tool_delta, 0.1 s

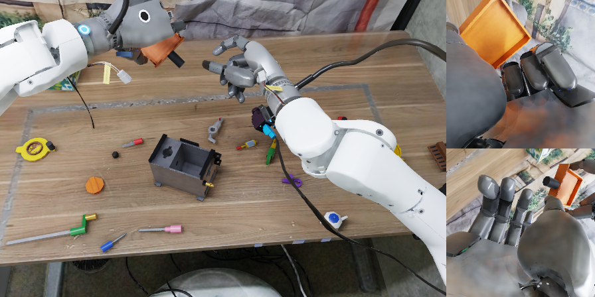R -21 502 531, -88 -6 46, 44 21 87, 30, tips -73 143 235, -73 186 233, -92 134 186, -105 129 162, -107 127 139. L -135 495 574, -21 67 71, 69 -41 60, 71, tips -80 120 220, -83 213 220, -36 153 135, -15 153 131, 1 157 123. Camera 876, 0 84 55, 100 0 0

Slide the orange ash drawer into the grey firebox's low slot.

R500500500500500500501 L494514492497502502456
